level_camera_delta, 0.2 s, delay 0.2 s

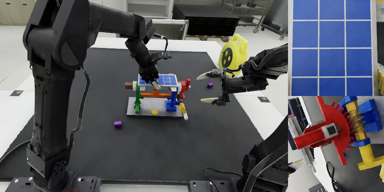R 244 368 475, -84 45 30, 35 88 -33, 88. L 69 357 515, 51 86 3, -1 3 -100, 80. Camera 522, 2 65 76, 100 -4 0

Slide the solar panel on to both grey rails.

R520505516514497491493 L497494500500500500509
